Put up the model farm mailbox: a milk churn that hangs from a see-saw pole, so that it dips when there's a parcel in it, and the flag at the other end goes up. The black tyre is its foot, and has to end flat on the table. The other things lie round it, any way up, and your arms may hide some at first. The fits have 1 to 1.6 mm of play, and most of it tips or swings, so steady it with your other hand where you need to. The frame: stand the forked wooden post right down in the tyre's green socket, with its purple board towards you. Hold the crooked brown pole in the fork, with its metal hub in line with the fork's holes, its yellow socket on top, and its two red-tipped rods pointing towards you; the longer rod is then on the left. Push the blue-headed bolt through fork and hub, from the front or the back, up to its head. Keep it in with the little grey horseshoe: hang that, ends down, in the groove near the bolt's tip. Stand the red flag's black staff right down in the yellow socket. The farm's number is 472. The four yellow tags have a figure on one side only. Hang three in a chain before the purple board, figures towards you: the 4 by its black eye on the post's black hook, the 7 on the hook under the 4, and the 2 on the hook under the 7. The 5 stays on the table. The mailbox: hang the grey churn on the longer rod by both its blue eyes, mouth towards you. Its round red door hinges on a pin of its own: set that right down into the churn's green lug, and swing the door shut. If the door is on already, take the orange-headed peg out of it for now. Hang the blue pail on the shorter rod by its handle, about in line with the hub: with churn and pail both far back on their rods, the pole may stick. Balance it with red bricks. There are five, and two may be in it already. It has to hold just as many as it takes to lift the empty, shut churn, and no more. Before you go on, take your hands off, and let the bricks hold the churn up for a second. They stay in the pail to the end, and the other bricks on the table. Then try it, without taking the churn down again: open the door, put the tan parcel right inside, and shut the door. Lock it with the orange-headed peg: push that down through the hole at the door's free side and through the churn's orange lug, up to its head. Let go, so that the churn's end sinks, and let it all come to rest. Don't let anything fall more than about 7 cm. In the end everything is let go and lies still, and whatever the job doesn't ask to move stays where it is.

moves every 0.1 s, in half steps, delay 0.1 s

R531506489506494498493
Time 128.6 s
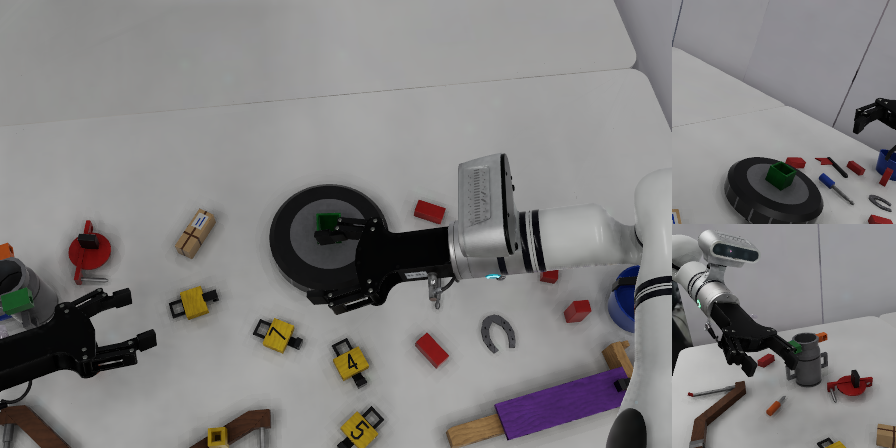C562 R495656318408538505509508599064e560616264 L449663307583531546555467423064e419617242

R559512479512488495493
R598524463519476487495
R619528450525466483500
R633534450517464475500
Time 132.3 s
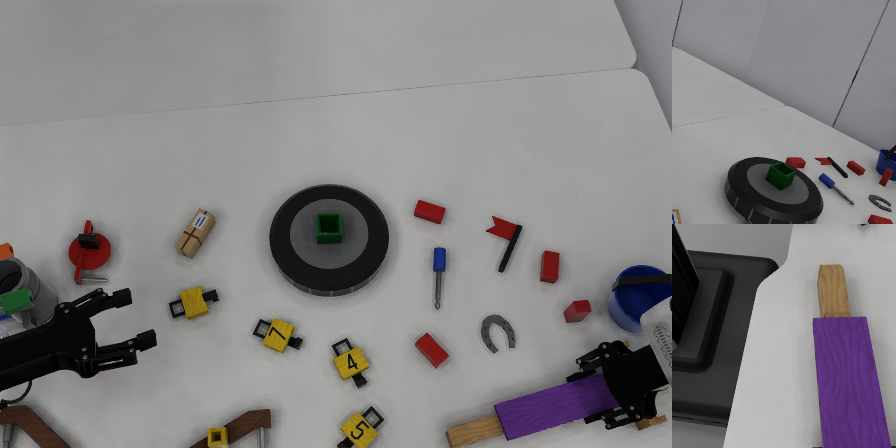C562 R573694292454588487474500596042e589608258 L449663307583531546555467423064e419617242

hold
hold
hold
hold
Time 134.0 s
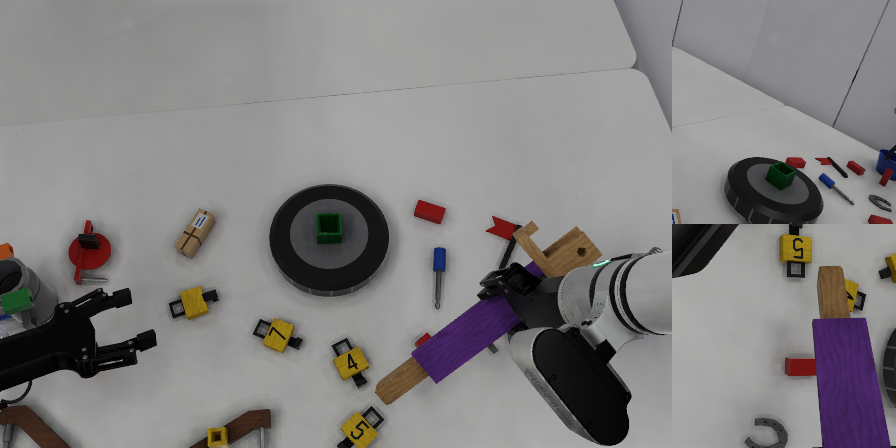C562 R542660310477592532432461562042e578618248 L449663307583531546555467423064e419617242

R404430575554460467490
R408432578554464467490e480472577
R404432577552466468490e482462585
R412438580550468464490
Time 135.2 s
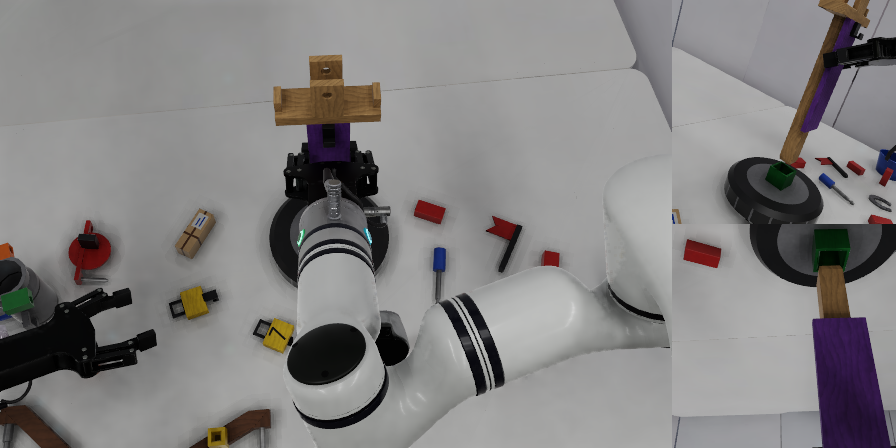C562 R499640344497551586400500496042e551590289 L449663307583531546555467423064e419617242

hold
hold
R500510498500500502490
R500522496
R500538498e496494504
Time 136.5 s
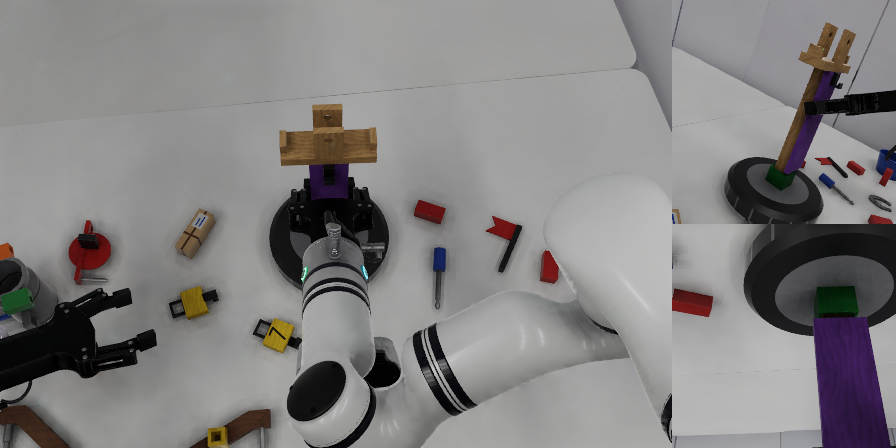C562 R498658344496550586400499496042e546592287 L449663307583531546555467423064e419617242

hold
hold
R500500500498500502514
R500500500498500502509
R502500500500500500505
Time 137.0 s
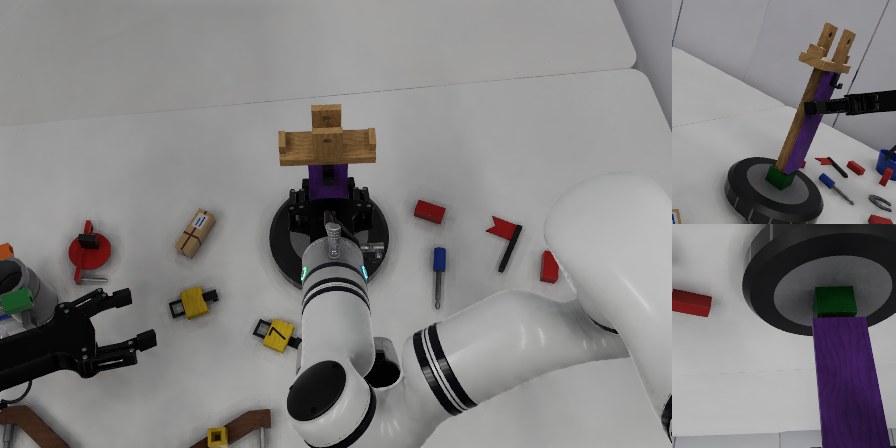C562 R498657344496550586400499496051e546591287 L449663307583531546555467423064e419617242

hold
hold
hold
R501490480
R502478460
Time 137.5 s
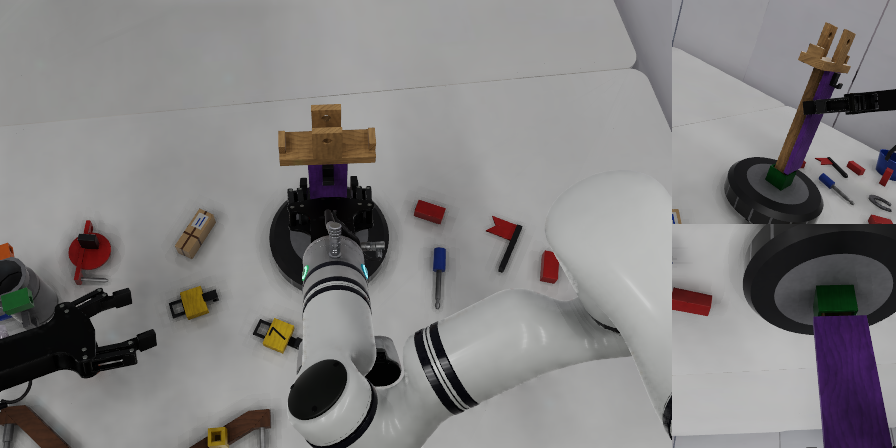C562 R498657343496550586400499496050e546591288 L449663307583531546555467423064e419617242

R501478440492496496478
R501482430486492491478e481468513
R508516414465482474486e489458519
R515548405448472457500
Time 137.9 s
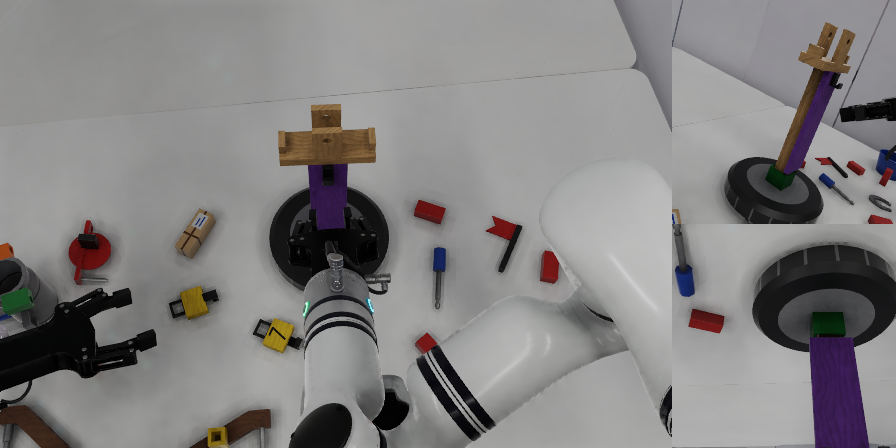C562 R499656327496562578401509488028e545587289 L449663307583531546555467423064e419617242

R525566395438472467500
R531570389433474477500
R539568402438478495500e598500503
R536564414443482513500e629510490
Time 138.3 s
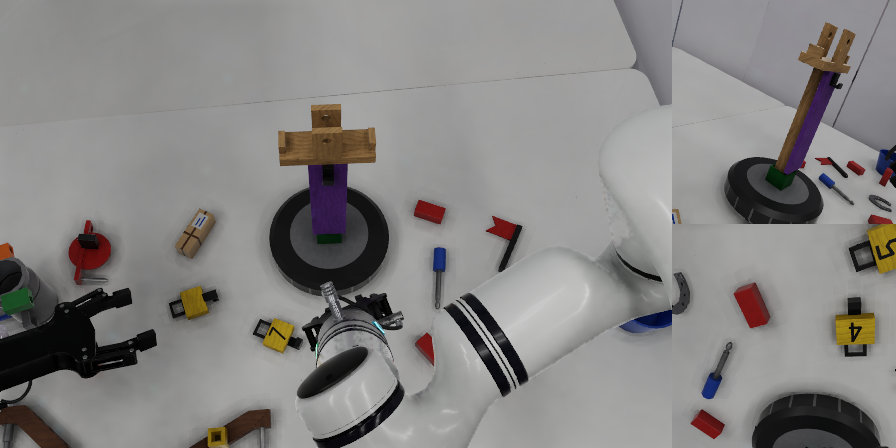C562 R504670305495591542409513460028e553583291 L449663307583531546555467423064e419617242

R530562451461492512500
R515556485478498507500
R502532500492500504500
R504510500
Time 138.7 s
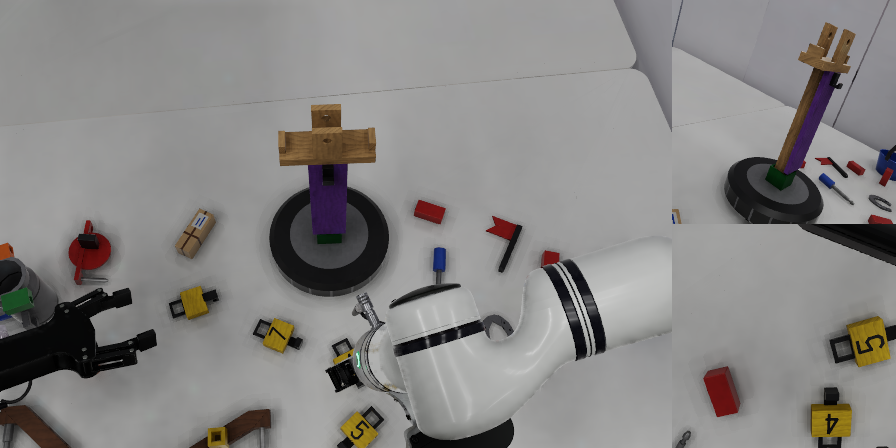C562 R507680298488596524411500454028e566585290 L449663307583531546555467423064e419617242

hold
hold
R502532494
R507564488
R507578486498498500500
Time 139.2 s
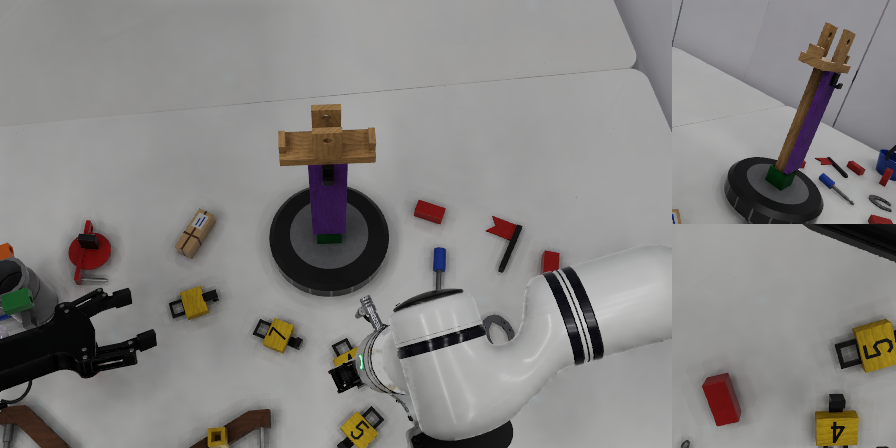C562 R508686298488596524411500455028e567589288 L449663307583531546555467423064e419617242

R500574494e502562464
R496556502e500556464
R494544498
R494522500
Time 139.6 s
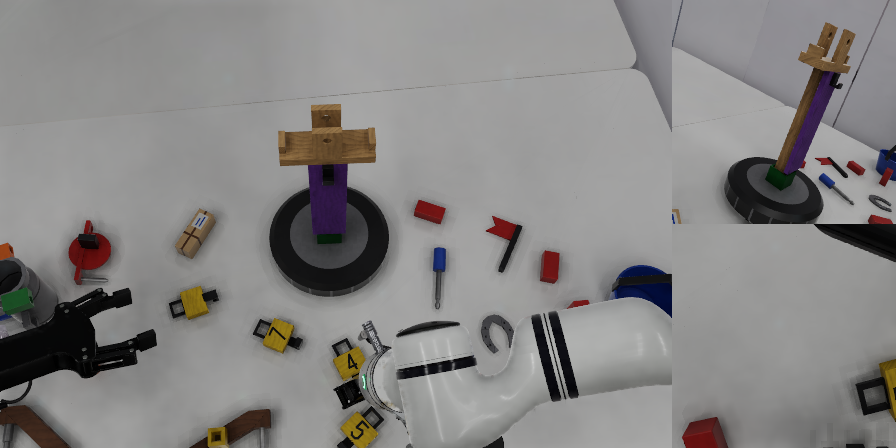C562 R508697298488597523411500454028e567597283 L449663307583531546555467423064e419617242

R498508500
R500502500500500500478
R500502498500500498478
R500502498500500498487
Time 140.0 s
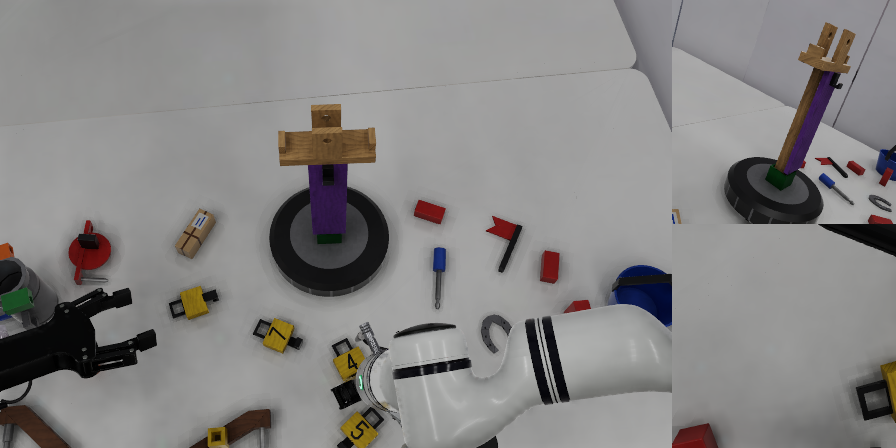C562 R508699298488597523411500454015e567598282 L449663307583531546555467423064e419617242

R500502498500500500495
R500502500500500500495
R500500500500500500495
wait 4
R500478500 L518492507515514513483
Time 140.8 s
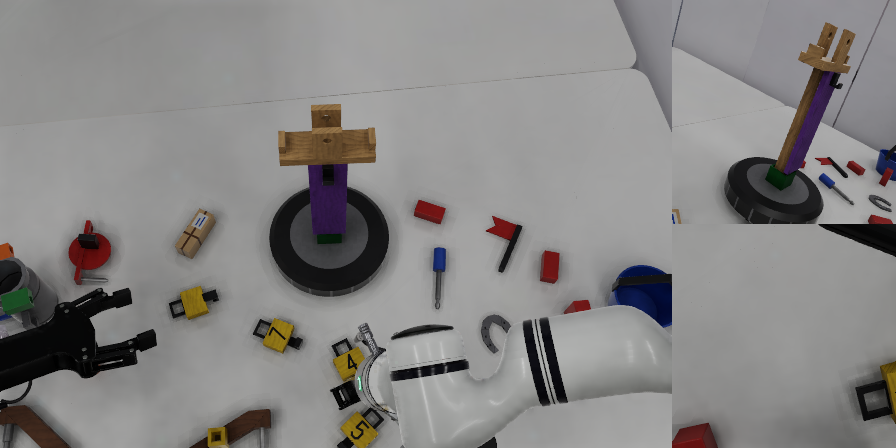C562 R508699298488597523411500454011e567598283 L449663307583531546555467423064e420617242

R500456500 L533484514529526523483
R496436506492484510490 L547476518546542534489
R494430506483470517490e563436519 L551476519558554543500
R497438518483470525490e572438508 L547476518564558545500
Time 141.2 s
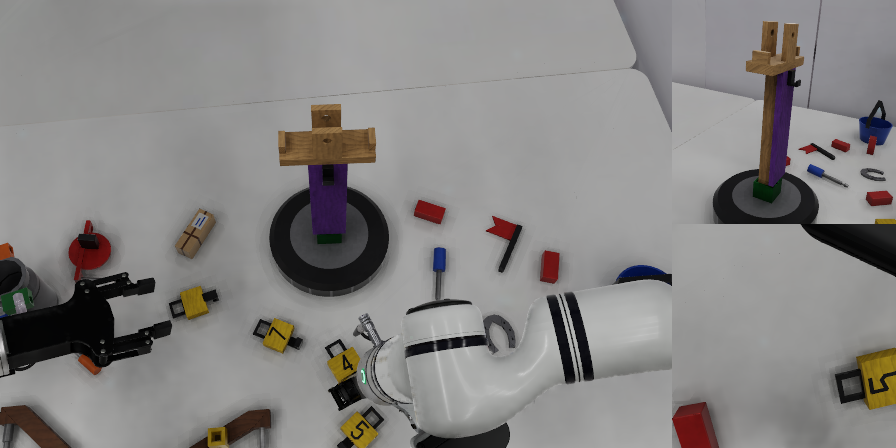C562 R506688297480597514418491443011e573591284 L457660310586539533533506406048e422615247

R493456514483472529490 L541478518564558543500
R497472516487480527490 L535480514564562541500
R493478518491486528490 L531478514564562539500
R491484514495486530490 L525480513562564537500e492476532
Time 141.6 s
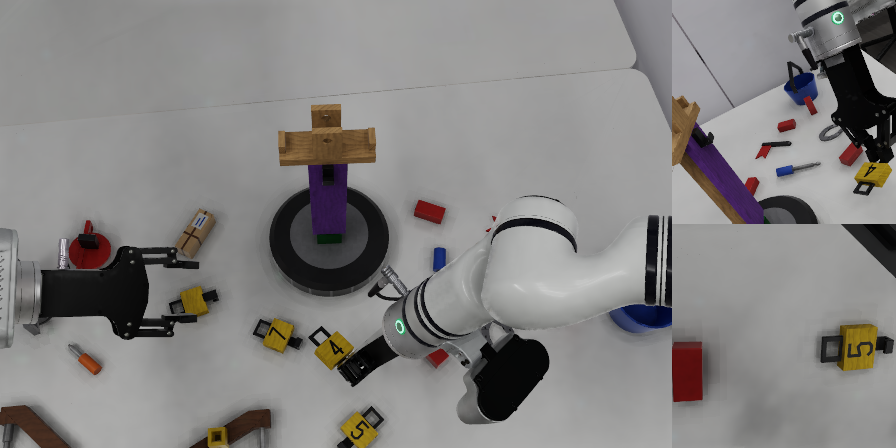C562 R504681299461592500434472430011e583584284 L464656312584551518489549414048e423612253

R489486515497488530490 L525480511562566535500e491474530
R489490515500492532490 L521478515562566533500
R485490515502492536490 L521480515561568531500
R483492515510496541490 L521480513559572531500
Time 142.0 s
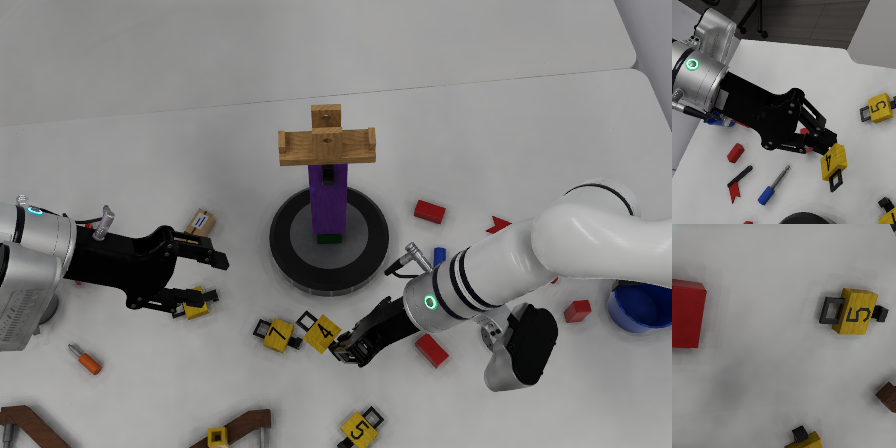C562 R501678303441581496452461422011e589589277 L469653314575566506441570461048e423607260

R477490519516500545490 L519480511557574529500
R477490521530508544490 L521478511555576527500
R473486527540516544490 L521480511553576527500
R472484531550524535490 L521480511551578525500
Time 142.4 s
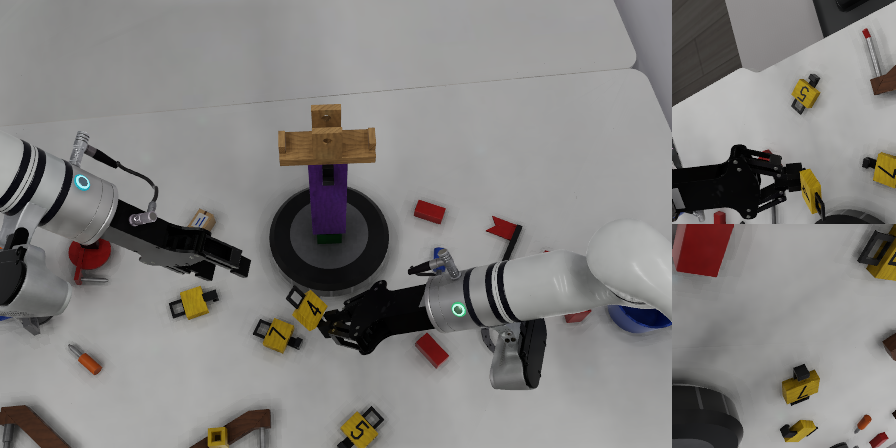C562 R496674310417555513465469411011e589606257 L474650315559581498425555536048e425599268

R470482535555534527490 L520480509549580522500e507460530
R468474534555536515490 L520482509547582522500e509458530
R470470537550540506490 L521480513545582522500
R472470535538532502490 L525480515543584522500
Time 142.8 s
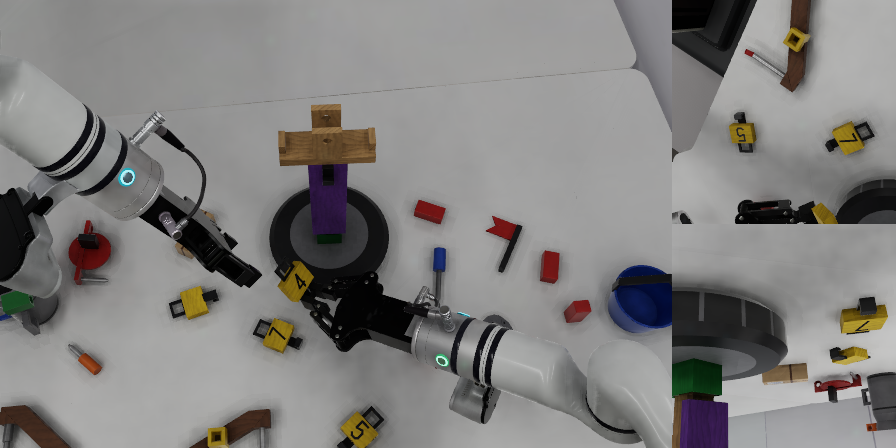C562 R491669318420532551447504415011e579619234 L478647316542591496458523588048e429592274

R479476529524526499490 L525484513541584524500
R487484517512514499490 L525492513537584526500
R494494504 L527496513535586528500
L525508513529580527500
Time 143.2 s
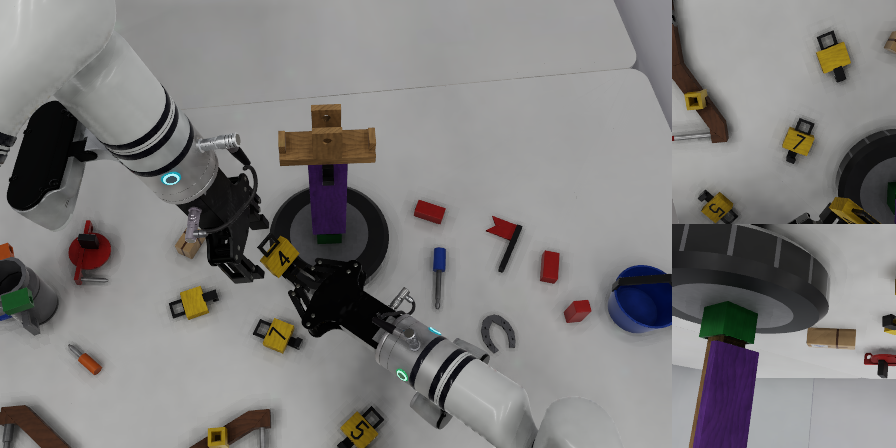C562 R488666322427527563438512422011e568623224 L481646318526597501511496599048e434586277

Re519496511 L523518513525576527500
Re521496513 L518524509519556523500
L516526507513538517500
L508516502506520508500
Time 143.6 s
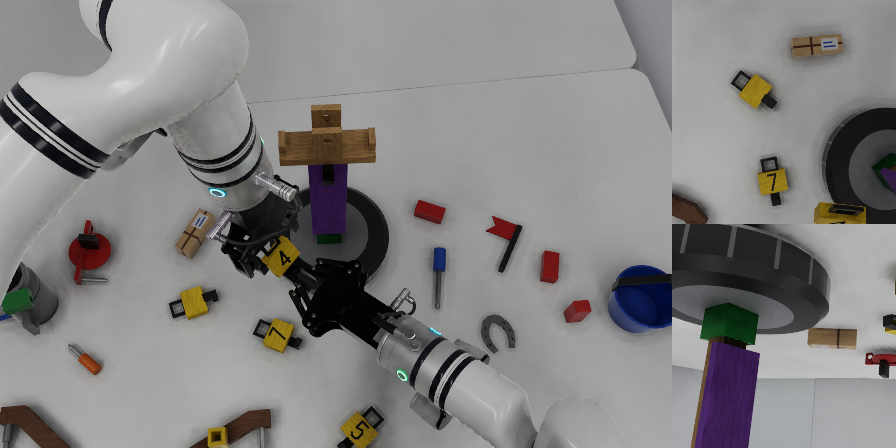C562 R489667322427527563438513423011e570622225 L485650321509599509560488579048e442582279

L506504500
hold
hold
hold
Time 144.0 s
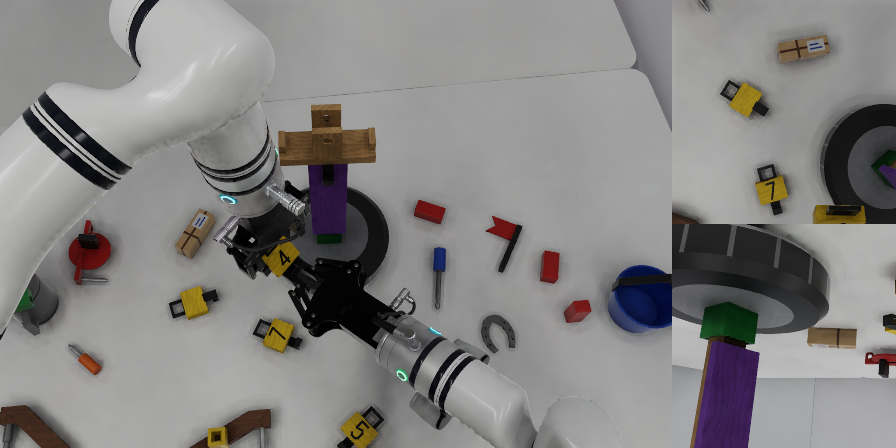C562 R488666322427527563438512423011e570622225 L486651321508599509562488577048e443582279

hold
hold
hold
L502526504
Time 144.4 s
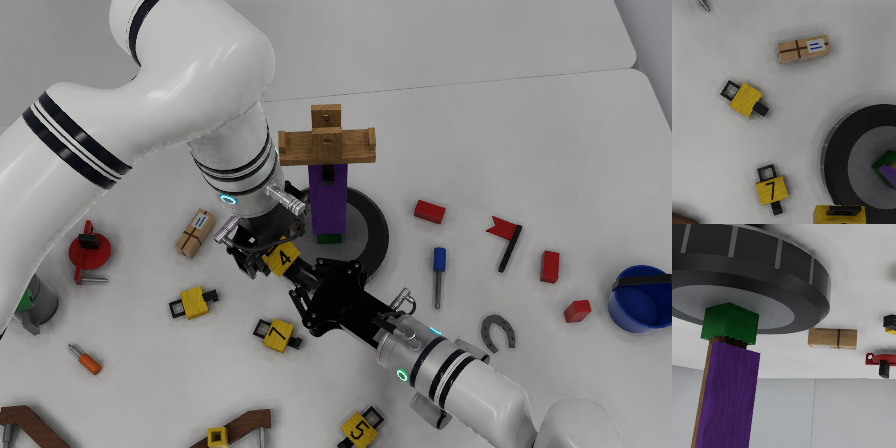C562 R488666322427527563438512423011e570622226 L486651321508599509562488577048e443583279

L504550506500498498500
L504554502
L502546502
L502526500
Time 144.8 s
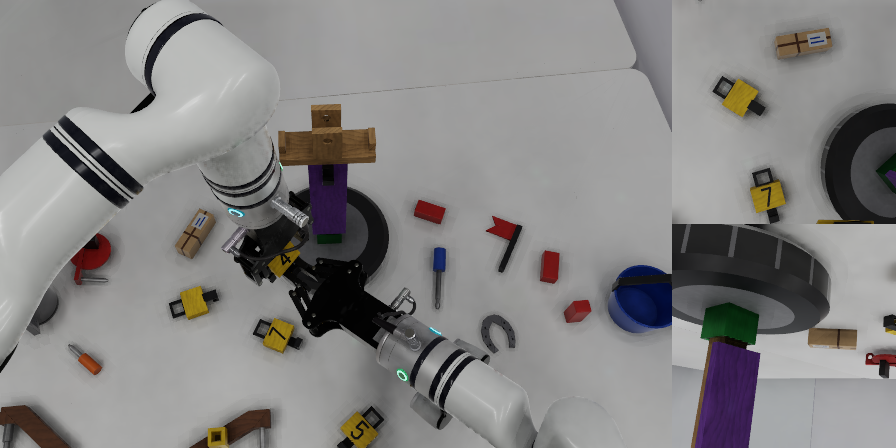C562 R488666322427527563438512423011e570622226 L487659322509599509562487578048e444585277

L500510498
L500502500500500500477
L500502500500500500477
L498502500500500500485
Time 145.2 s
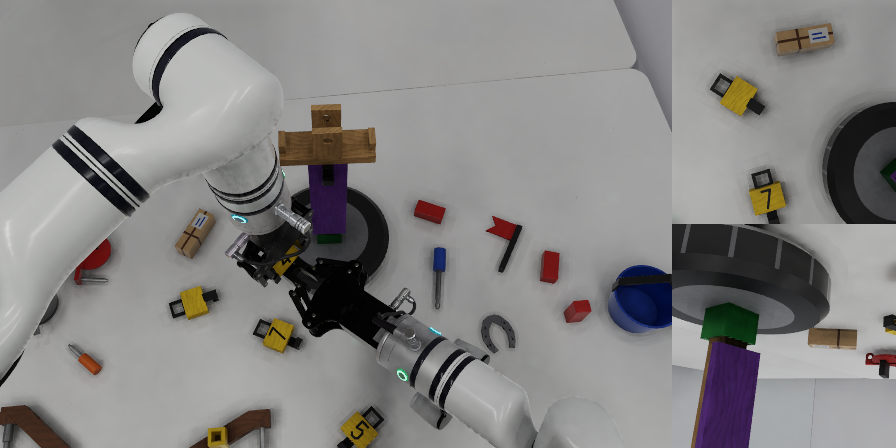C562 R488666322427527563438512423011e570622226 L487661322509599509562487578035e444586277

L498502500500500500490
L500500500500500500490
L500500500500500502490
hold
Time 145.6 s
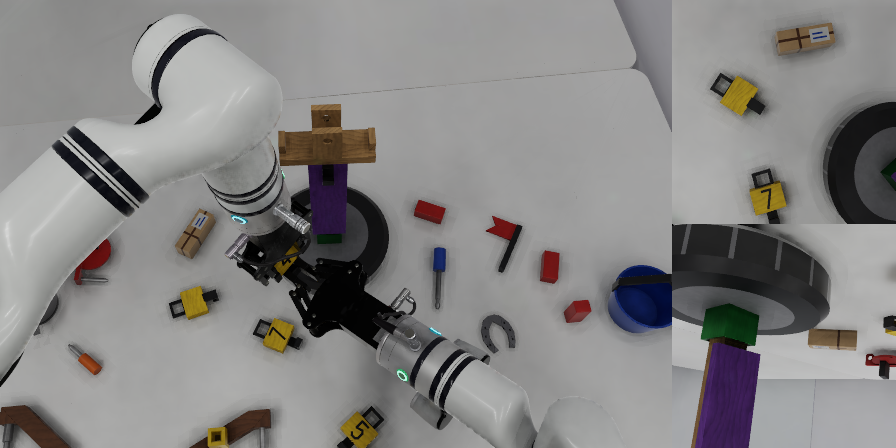C562 R488666322427527563438512423011e570622226 L487661322509599509562487578035e444586277

hold
hold
hold
R500498500500500500514
R500498500500500500509
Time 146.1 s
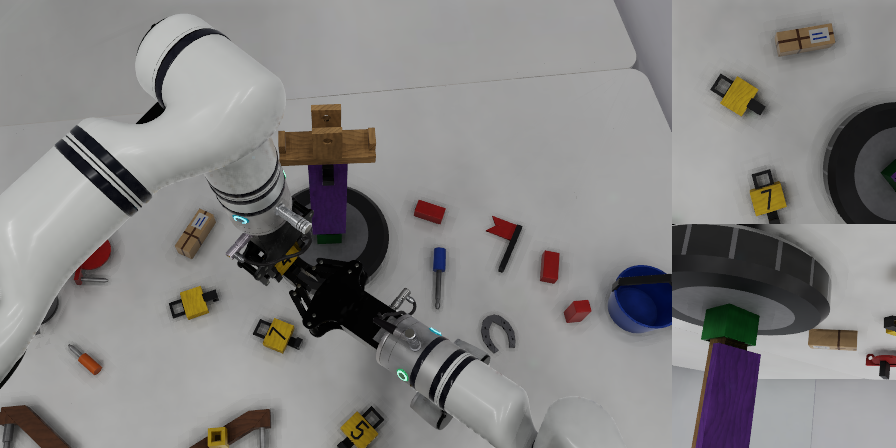C562 R488666322427527563438512423012e570622226 L487661322509599509562488578035e445586277

R500498500500500500507
hold
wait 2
R515496487
R531490474
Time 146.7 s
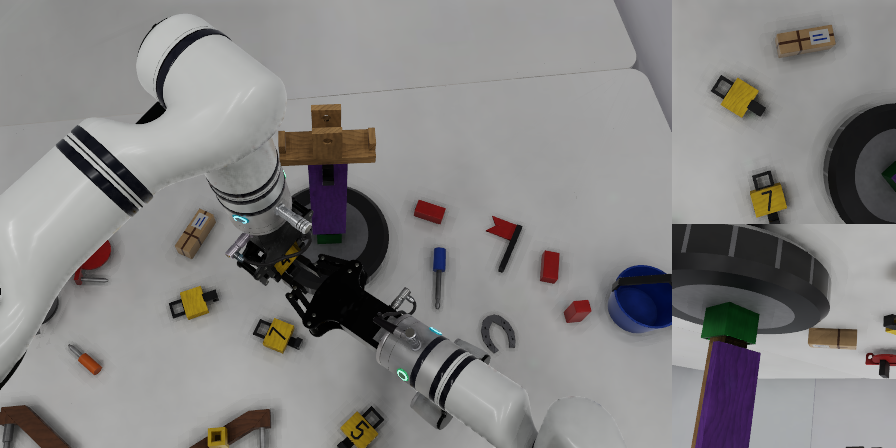C562 R489665321427526563438513423020e572622224 L487661322508599509562488578035e445586277

R544490466
R546488464502498500500
R562474457514488495500 L510488502510518504490
R580460452523482489500 L522474505520538509490
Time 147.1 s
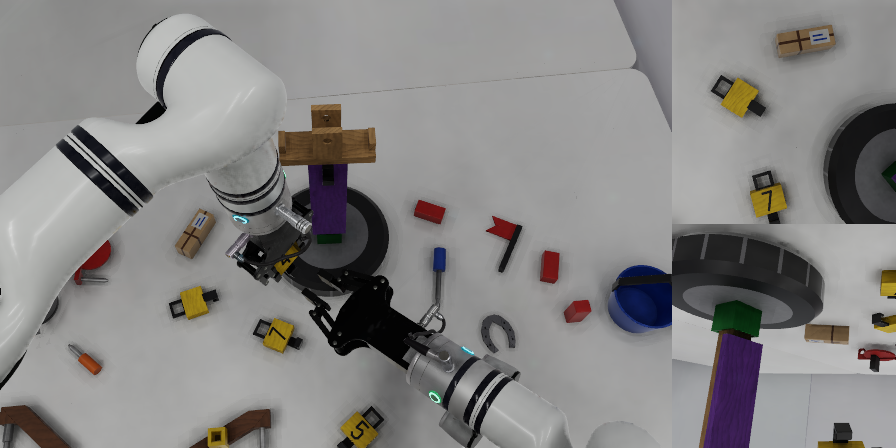C562 R498661314425524561441517421020e578618219 L487660322507599511565487575035e444586277

R588444464543466482500 L528472505531560516490e488494503
R583432474561452477500 L520476505537574524490e480496505
R575424484559454481500 L518480505537582524490
R561422479553458485500 L516484509535582522490
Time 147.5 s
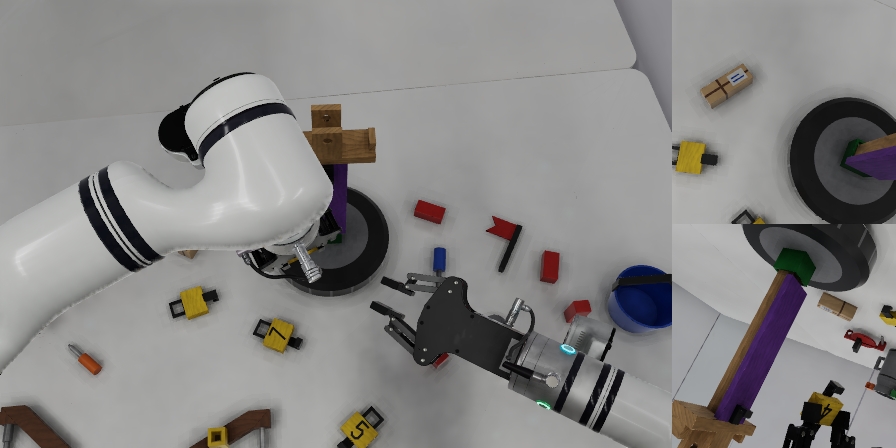C562 R515648308412515546469555422020e589613220 L492656323503595532595487528035e441586277

R545440482535472490500 L519488521531576518490
R535456490518484493500 L524488535527572511490
R516480491508492496500 L520490543520552509490
R506492498 L512494547514532507490
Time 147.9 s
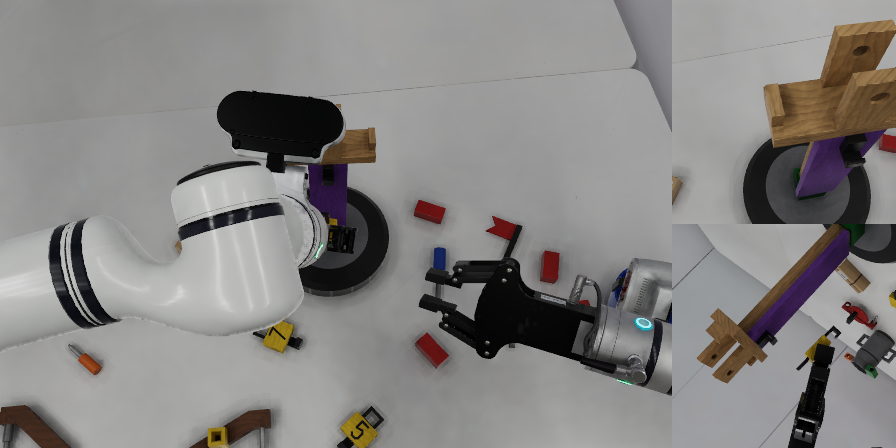C562 R522638306408513536483570430020e596609226 L497654328514588546597497476035e435586278

L507496530508514502490
L502498510
hold
hold
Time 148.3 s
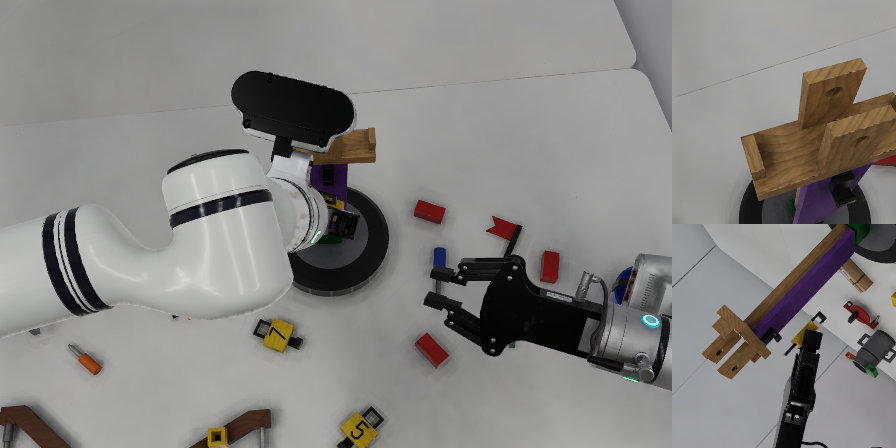C562 R522638305407513535483570430020e596609226 L497653332516587547595499470035e434585278

L501498512
L501498524500498498490
L499498522
L501498514
